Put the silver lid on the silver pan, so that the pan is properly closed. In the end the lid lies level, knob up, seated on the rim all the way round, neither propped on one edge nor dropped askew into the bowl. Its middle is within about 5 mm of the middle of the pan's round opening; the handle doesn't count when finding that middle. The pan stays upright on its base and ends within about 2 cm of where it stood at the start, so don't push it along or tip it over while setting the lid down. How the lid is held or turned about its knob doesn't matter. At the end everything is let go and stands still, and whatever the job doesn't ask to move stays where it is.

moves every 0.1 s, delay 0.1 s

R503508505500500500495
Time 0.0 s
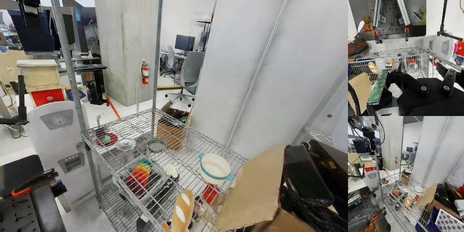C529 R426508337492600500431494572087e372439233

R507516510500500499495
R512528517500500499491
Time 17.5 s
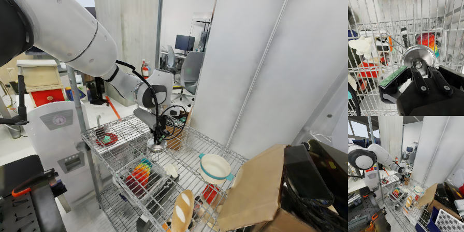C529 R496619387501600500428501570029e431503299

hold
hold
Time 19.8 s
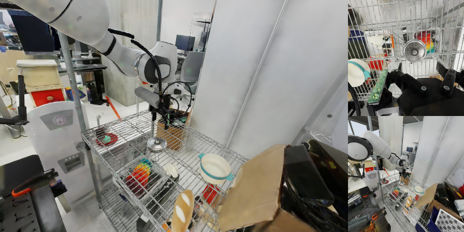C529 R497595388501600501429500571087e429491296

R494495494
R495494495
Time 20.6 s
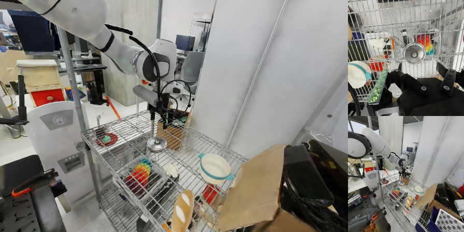C529 R495594386500600500429500571087e429487295

R501501502
R502501502
R502501502
R502501502
R502501502
R502501502
R502501502
R502501502
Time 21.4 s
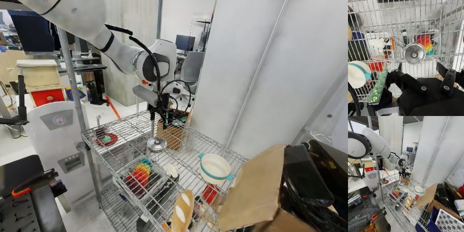C529 R495594386500600500429500570087e429488295

R502501502
R502501502
R501502502
R501502501
hold
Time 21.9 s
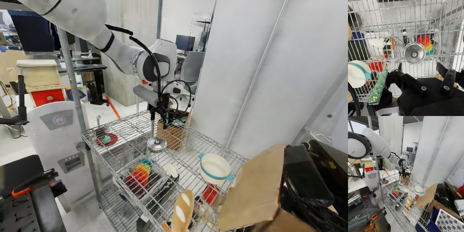C529 R495594386500600500429500570087e429488295

hold
hold
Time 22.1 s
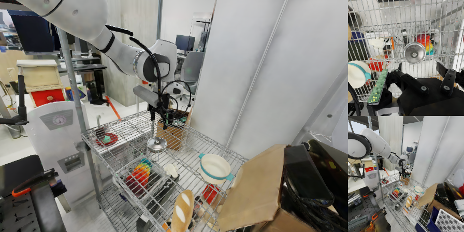C529 R495594386500600500429500570087e429488295

hold
hold
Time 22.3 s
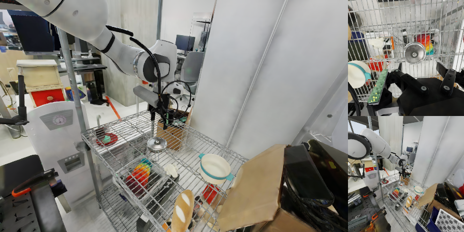C529 R496594387500600500429500570087e429488295

hold
hold
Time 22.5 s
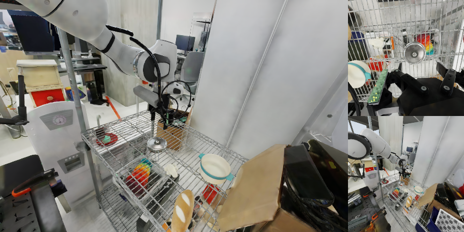C529 R496594387500600500429500570087e429488295

hold
hold
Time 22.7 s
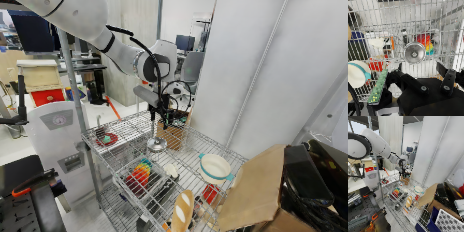C529 R496594387500600500429500570087e429488295

hold
hold
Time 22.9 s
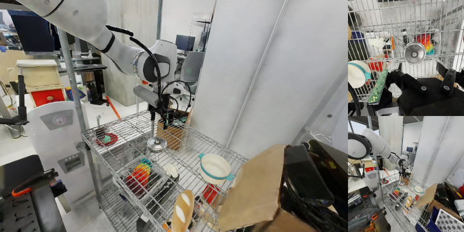C529 R496594387500600500429500570087e429488295

hold
hold
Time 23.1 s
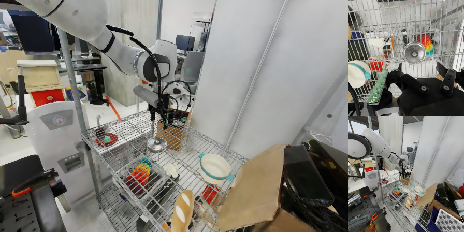C529 R496594387500600500429500570087e429488295

hold
hold
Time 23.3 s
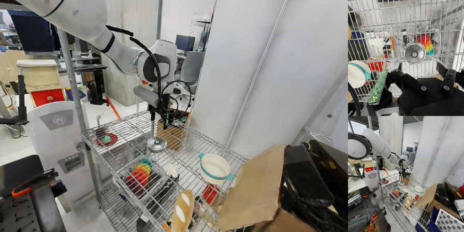C529 R496594387500600500429500570087e429488295

done
